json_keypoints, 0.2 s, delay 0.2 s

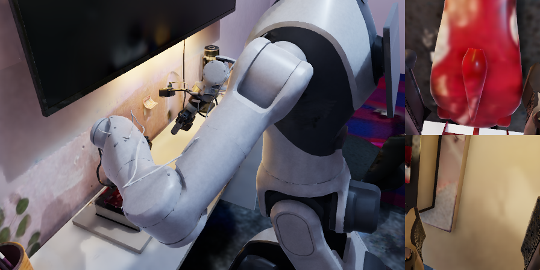R 380 3 144, 40 45 -80, 27 -89 -37, 85. L 374 269 93, 18 -24 -96, -98 -13 -15, 80. Camera -160 763 772, 41 -71 -57, -87 -50 0
{"right": {"points": [332.6, -50.7, 239.5, 366.2, 50.1, 162.9, 394.6, -43.5, 124.3]}, "left": {"points": [352.5, 297.7, 207.2, 325.2, 262.8, 85.1, 422.8, 275.9, 100.2]}}

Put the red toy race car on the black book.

{"right": {"points": [332.4, -50.6, 239.4, 366.3, 49.9, 162.7, 394.4, -43.3, 124.4]}, "left": {"points": [353.1, 296.1, 208.2, 346.3, 263.6, 89.2, 403.6, 271.1, 98.3]}}
